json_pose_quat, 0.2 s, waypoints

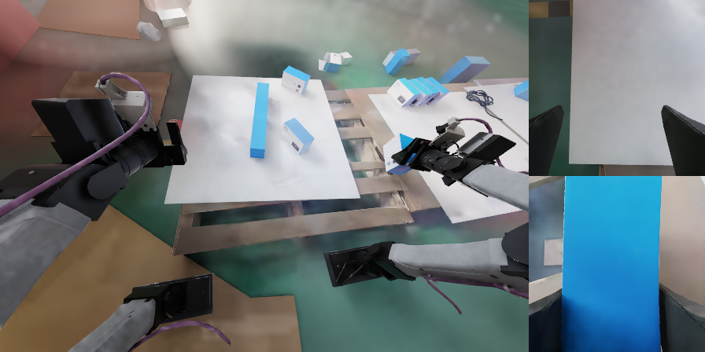R 332 -569 91, 76 -26 -59, -35 -94 -3, 62. L 384 266 187, 80 -7 -60, -8 -100 0, 87. Camera 113 57 557, 39 -12 -91, -14 -99 7
{"right": {"position": [0.332, -0.569, 0.091], "rotation": [0.068, 0.877, -0.163, 0.446], "gripper": 0.062}, "left": {"position": [0.384, 0.266, 0.187], "rotation": [0.017, 0.894, -0.038, 0.446], "gripper": 0.087}}

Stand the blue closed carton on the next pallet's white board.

{"right": {"position": [0.285, -0.627, 0.099], "rotation": [0.107, 0.862, -0.211, 0.449], "gripper": 0.021}, "left": {"position": [0.378, 0.261, 0.187], "rotation": [0.033, 0.893, -0.062, 0.444]}}
